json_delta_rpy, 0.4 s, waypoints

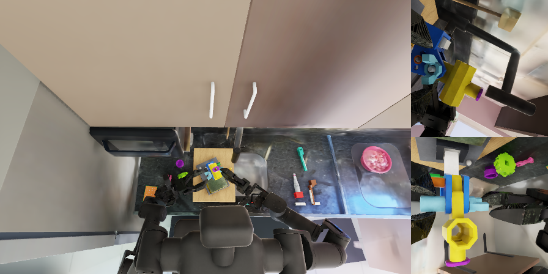R 373 -43 168, 63 76 -14, 14 7 99, 25. L 342 47 168, 43 -90 3, -81 -37 46, 60. Camera 77 58 1347, 39 -1 -92, 0 -100 1

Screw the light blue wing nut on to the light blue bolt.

{"right": {"grip": 0.00}, "left": {"position": {"x": 0.8, "y": -8.8, "z": -2.8}, "rotation": {"roll": -1.0, "pitch": -1.9, "yaw": 2.0}, "grip": 0.59}}
